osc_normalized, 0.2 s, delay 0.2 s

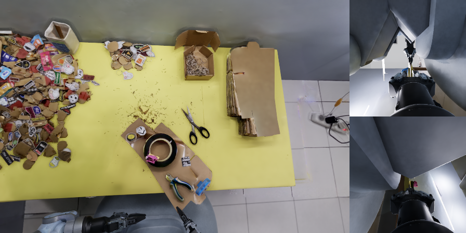R 90 -83 1, 83 57 -1, 1 0 100, 2. L 74 45 14, 12 -99 0, 0 0 -100, 21. Camera 306 3 703, 18 -12 -98, -3 -99 11

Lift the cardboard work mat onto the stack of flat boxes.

[0.005, -0.005, 0.075, 0.000, 0.000, 0.000, 1.00, 0.000, 0.000, 0.000, 0.000, 0.000, 0.000, 0.58]
